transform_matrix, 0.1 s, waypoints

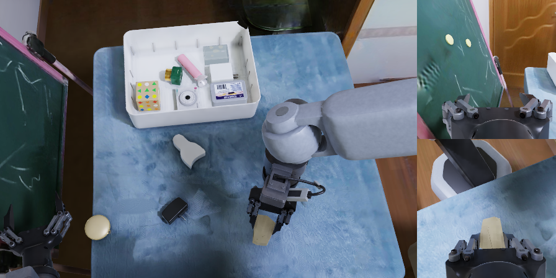R 290 -186 71, -24 21 -95, 68 74 -1, 41. L 535 219 132, 94 -13 -30, -14 -99 0, 90. Camera 127 22 1016, 39 -19 -90, -44 -90 0
right matrix: -0.698 0.676 -0.237 0.290 0.643 0.737 0.209 -0.186 0.316 -0.006 -0.949 0.071; gripper: 0.041
left matrix: 0.297 -0.138 0.945 0.535 -0.041 -0.990 -0.132 0.219 0.954 0.000 -0.300 0.132; gripper: 0.090

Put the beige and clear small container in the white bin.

right matrix: -0.562 0.806 -0.183 0.346 0.766 0.592 0.250 -0.209 0.310 0.000 -0.951 0.098; gripper: 0.000
